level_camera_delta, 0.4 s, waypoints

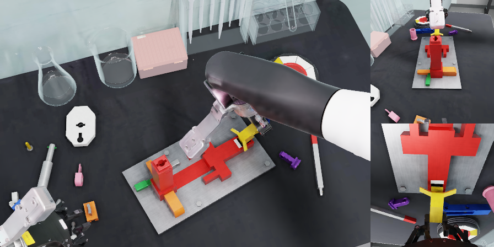R 152 1011 489, 28 95 15, -54 3 84, 20. L -198 985 275, 62 62 47, 58 5 -82, 21. Camera 1089, 0 90 44, 100 0 0

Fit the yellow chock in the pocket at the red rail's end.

R499504500500500500480 L500500500500500500499
